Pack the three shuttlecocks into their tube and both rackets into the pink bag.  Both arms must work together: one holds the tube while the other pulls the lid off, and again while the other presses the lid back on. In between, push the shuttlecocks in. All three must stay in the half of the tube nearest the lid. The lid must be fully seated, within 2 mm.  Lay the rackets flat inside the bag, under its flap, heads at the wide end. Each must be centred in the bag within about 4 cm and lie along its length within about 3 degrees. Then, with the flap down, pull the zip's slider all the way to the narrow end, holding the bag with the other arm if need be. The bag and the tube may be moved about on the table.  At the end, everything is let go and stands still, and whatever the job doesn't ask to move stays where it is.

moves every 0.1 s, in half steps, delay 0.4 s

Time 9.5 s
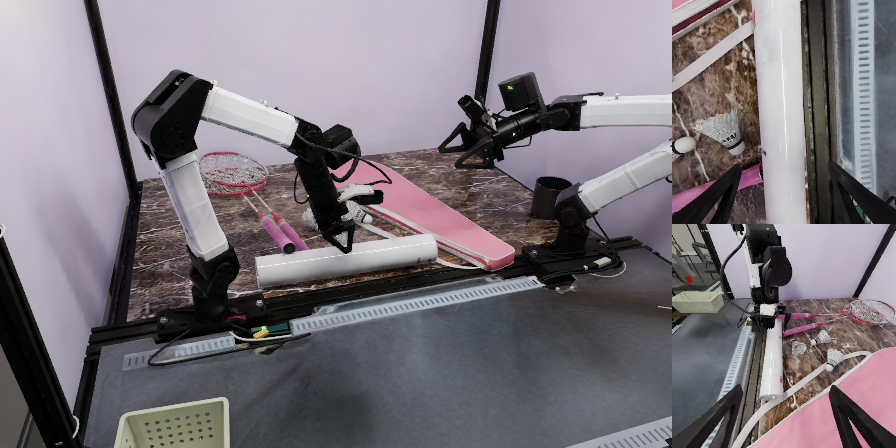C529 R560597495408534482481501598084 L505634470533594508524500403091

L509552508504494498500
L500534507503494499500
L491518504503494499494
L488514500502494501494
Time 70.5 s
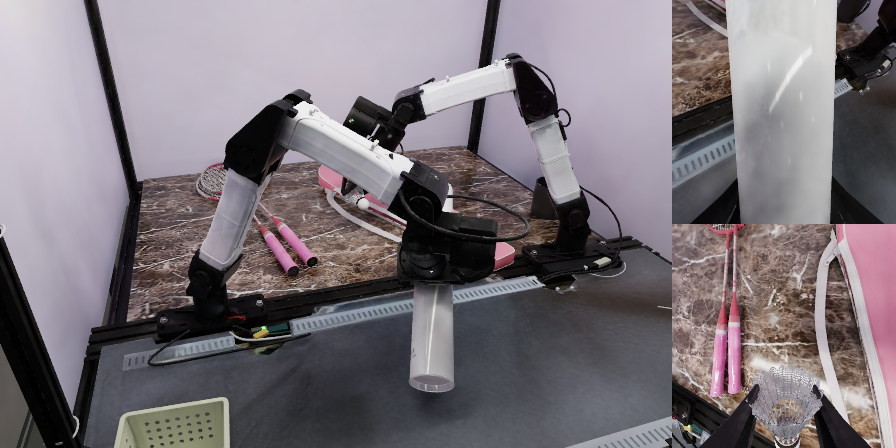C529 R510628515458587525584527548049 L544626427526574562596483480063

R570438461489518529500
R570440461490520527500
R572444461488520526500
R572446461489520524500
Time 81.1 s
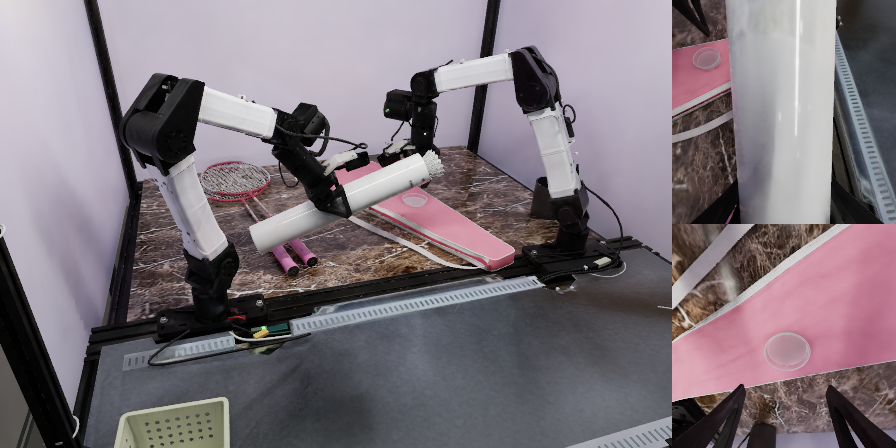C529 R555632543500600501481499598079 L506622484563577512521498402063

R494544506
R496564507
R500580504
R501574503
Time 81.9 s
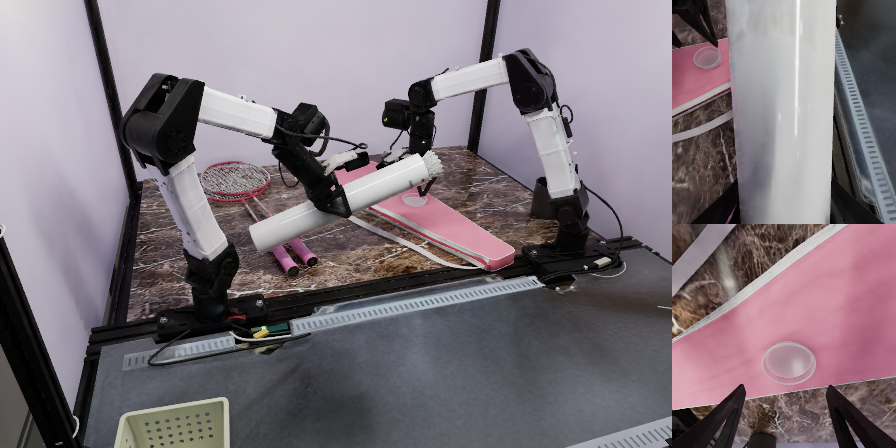C529 R554639542500600500481500598079 L506622484562577512521498402063

R504516500
R508516498501500498495
R508516498501500498495
R508512498501500498492
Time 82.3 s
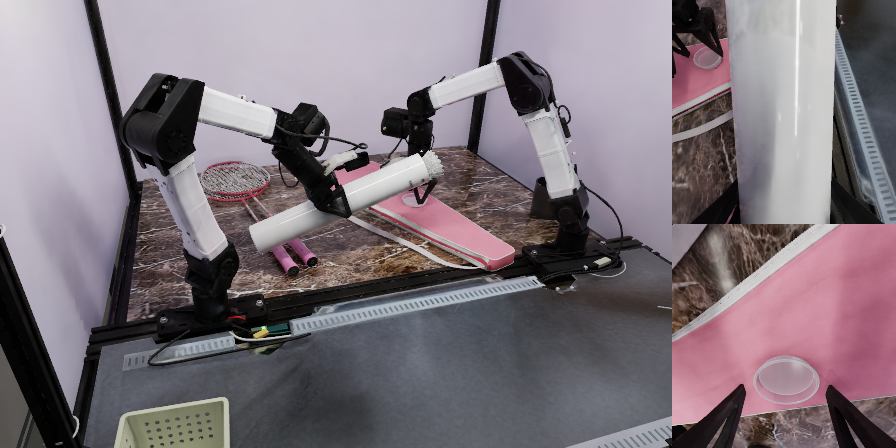C529 R553643543499600501481499598079 L506622484562577512521498402063

R503504502502500501492
R500498504502500501492
R501496503502500501492
R499496502502500501492
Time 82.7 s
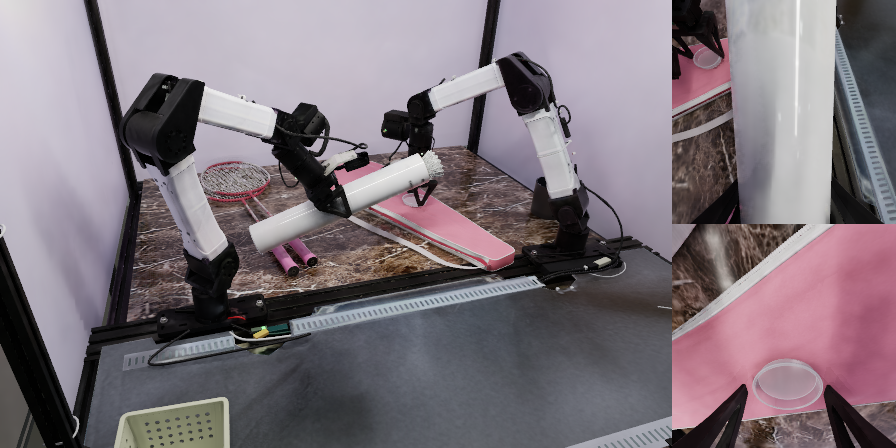C529 R554645543500600500481500598074 L506622484562577512521498402063

R500496500502500501492
R500496500501500498495
R500496500501500498506
R500462500
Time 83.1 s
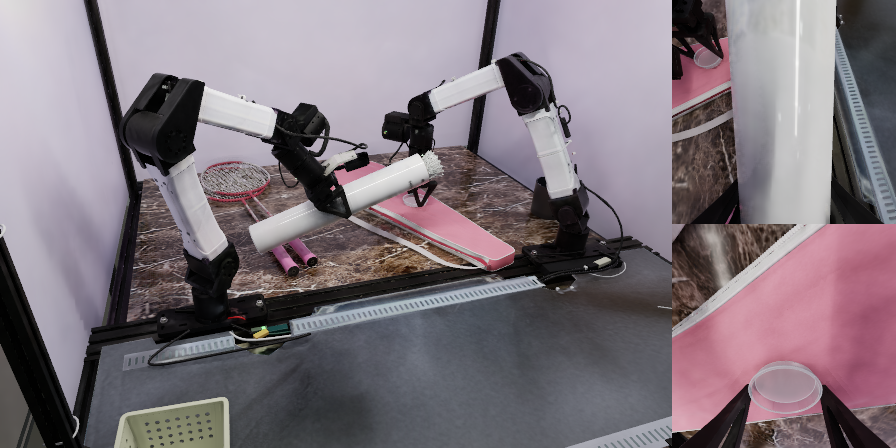C529 R554646543499600500481499598066 L506622484562577512521498402063

R501430498
R504400483499500513500
R508380465496500528500
R519386441493500541500
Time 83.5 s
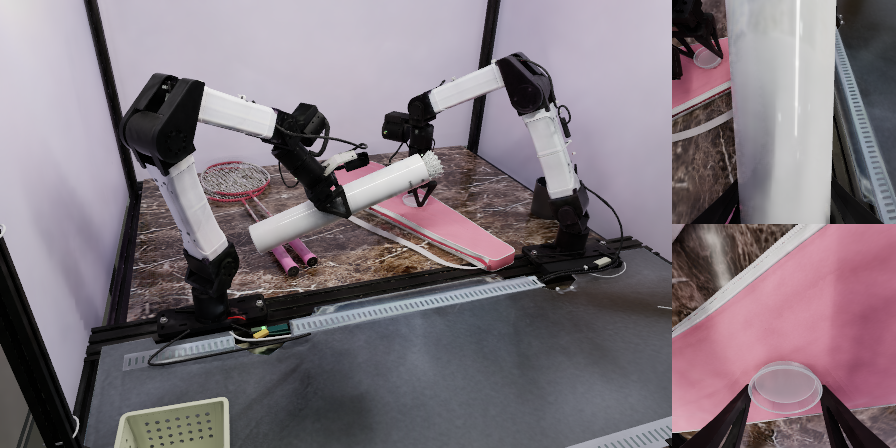C529 R554646543499600501481499598066 L506622484562577512521498402063

R523402427489500547500
R519430422485498550500
R507444426485498554500
R497446430485498557500
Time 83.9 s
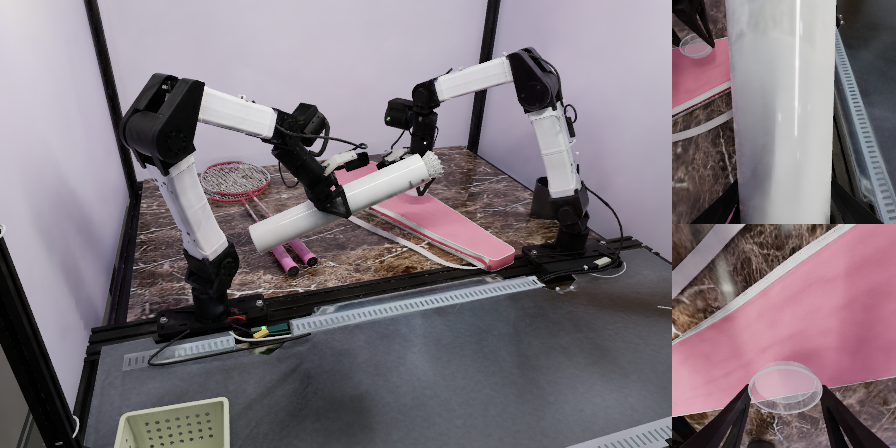C529 R554635542493600502481497598066 L506622484562577512521498402063

R492440431486498560500
R488432433486498562500
R488432433486500562500
R491432433485500561500
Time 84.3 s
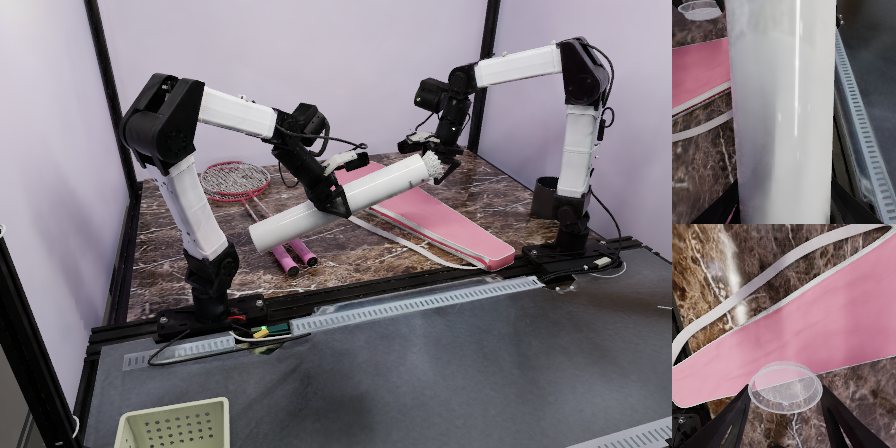C529 R561624530473596497482498598066 L506622484562577512521498402063

R491430433485500561500
R491428433482500562500
R492428434482498562500
R493428432482498562500
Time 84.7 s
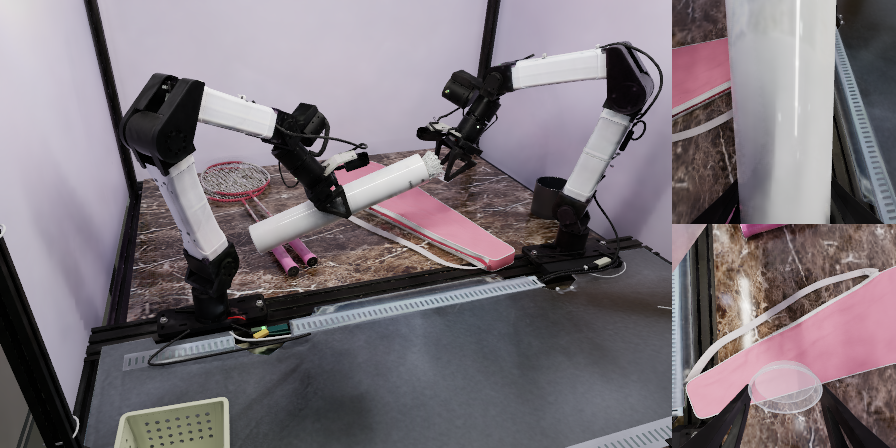C529 R564617519449586493482497598066 L506622484562577512521498402063

R495426433482498562500
R490426430483496560500
R485424427483496560500
R463444439484494547500
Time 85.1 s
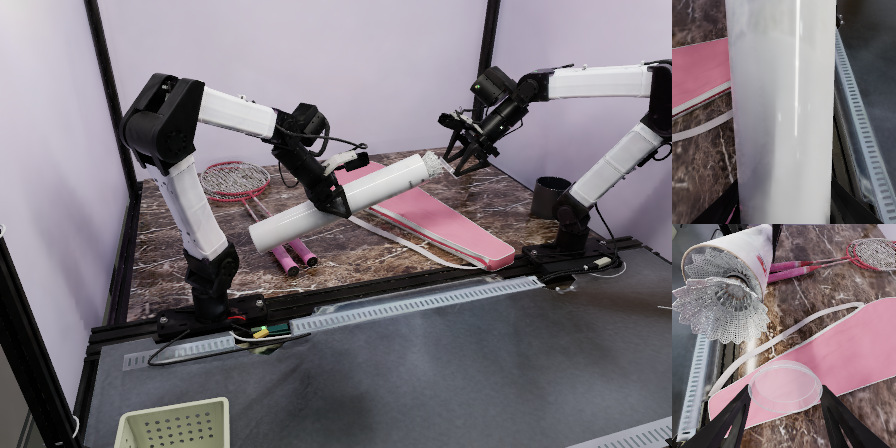C529 R566609509428569490483497599066 L506622484562577512521498402063

R448462455485494535500
R441476477488498523500
R449480491494502517500
R456482498496504514500
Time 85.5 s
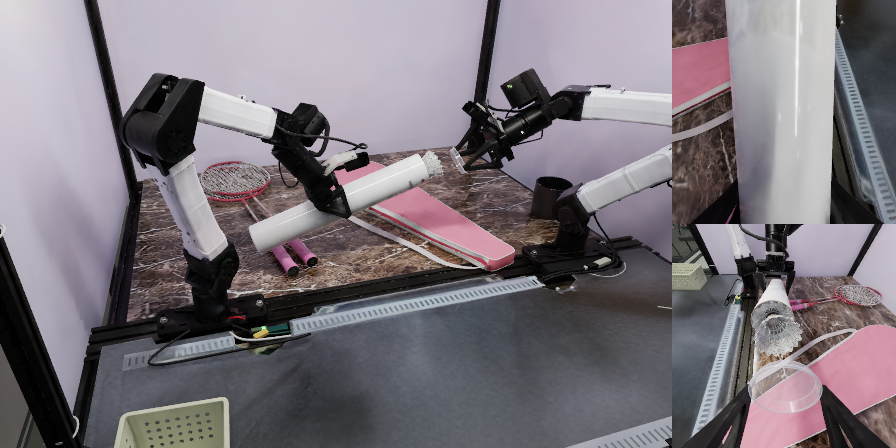C529 R568601499412546488485496599066 L506622484562577512521498402063

R461484501498504511500
R464488501499502509500
R467494500497502508500
R468494499500502507500
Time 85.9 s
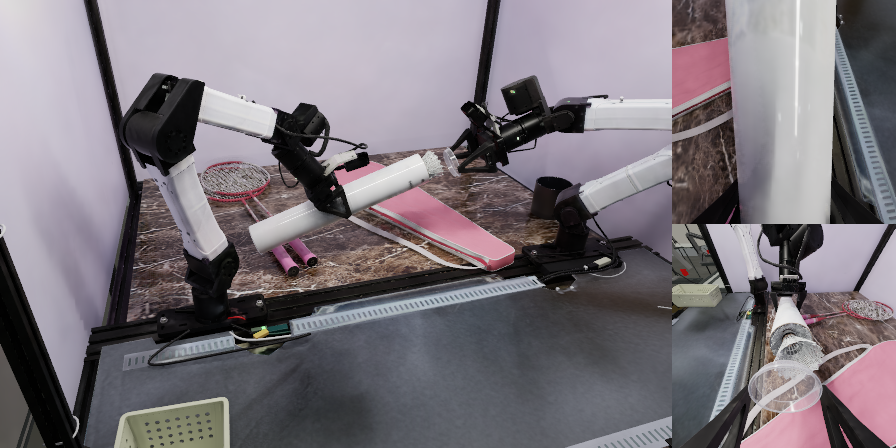C529 R562600494409538483482500598066 L506622484562577512521498402063

R469494497500502507500
R472490496500500507500
R478490498500500507500
R484488499498500506500
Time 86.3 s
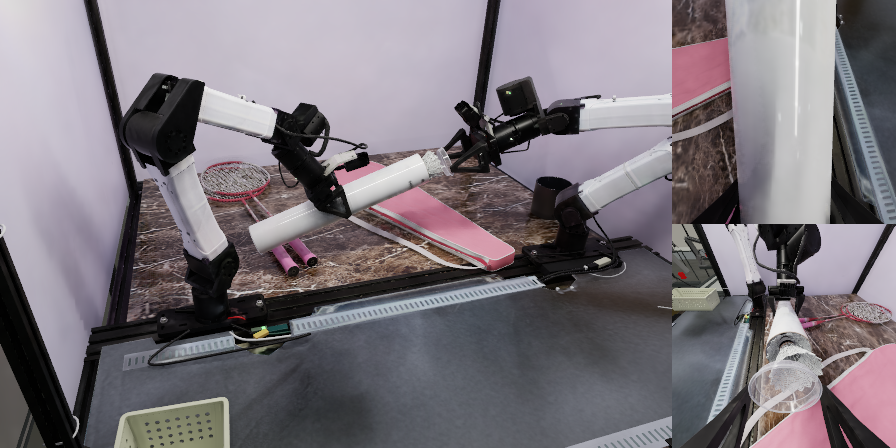C529 R559600494408536484483500599066 L506622484562577512521498402063

R487488499498500506500
R488488497498500506500
R488488497498500506500
R488490497498500506500
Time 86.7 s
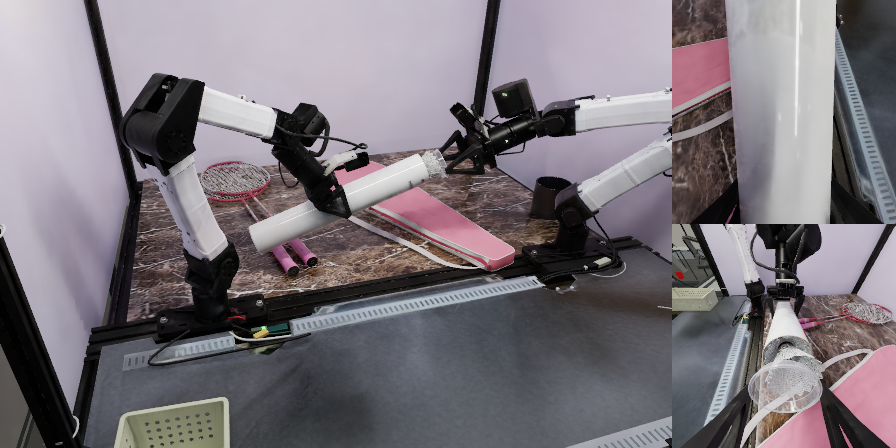C529 R557600494408536484483500599066 L506622484562577512521498402063

R492494497
R496496500
hold
hold
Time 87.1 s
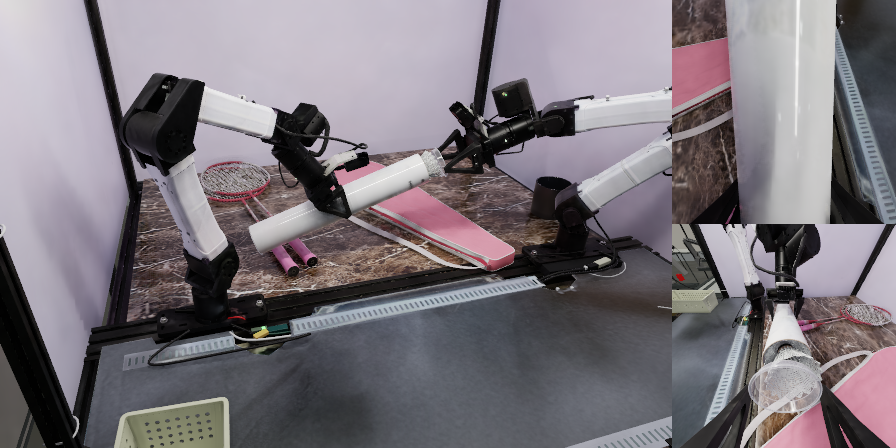C529 R556600494408535484483500599066 L506622484562577512521498402063

hold
hold
hold
hold
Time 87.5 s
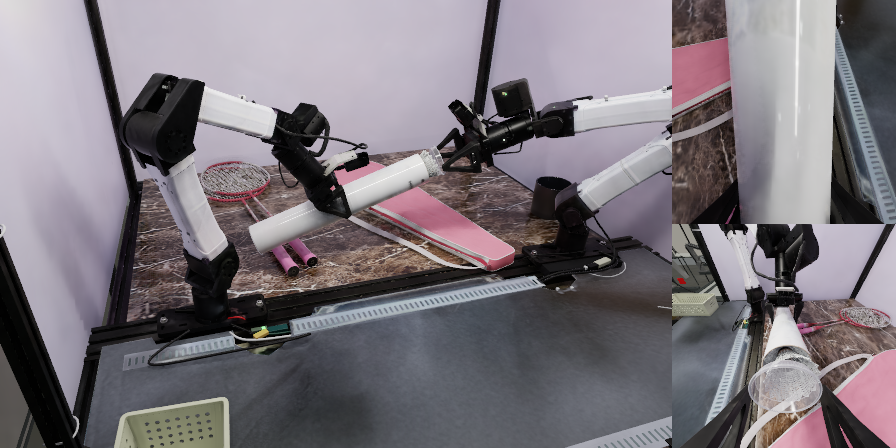C529 R555599494407533485484500599066 L506622484562577512521498402063

hold
R494508498499496497500
R487512499500494496500
R482512498499494494500
R481506497500494496500
R482496495502494501500
R482486495504494505500 L502496501
R479482496506494506500 L502496504
